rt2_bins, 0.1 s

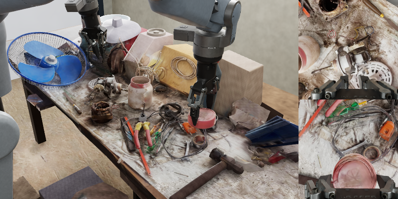R 467 -422 144, 0 0 -100, 97 24 0, 77. L 453 67 165, 17 -3 -98, -49 87 -11, 19. Camera -109 -893 627, 55 66 -51, 77 -64 0

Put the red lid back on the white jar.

0 130 140 128 128 128 135 165 123 138 129 128 125 127 212
